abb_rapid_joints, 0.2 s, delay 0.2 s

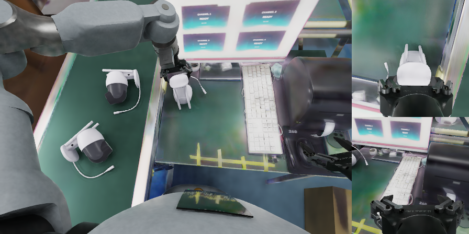R joints -122 74 71 135 19 -32 -37, 295 -350 181, 78 19 -60, 24 -97 2, 102. L joints 153 57 -95 -85 8 -25 59, 532 110 139, 7 -10 -99, -16 98 -11, 80. Camera 90 18 772, 40 13 -91, 10 -99 -10
T_ROB_R: MoveAbsJ [-121.6,73.5,71.3,134.9,18.8,-31.9,-36.9], vmax, fine, tool0;
T_ROB_R: g_MoveTo 101.8;
T_ROB_L: MoveAbsJ [152.6,56.5,-94.8,-84.7,8.0,-24.9,58.9], vmax, fine, tool0;
T_ROB_L: g_MoveTo 80.3;

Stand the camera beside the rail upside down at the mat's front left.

T_ROB_L: MoveAbsJ [148.2,63.1,-94.6,-100.2,23.1,-20.9,52.7], vmax, fine, tool0;
T_ROB_L: g_MoveTo 39.2;
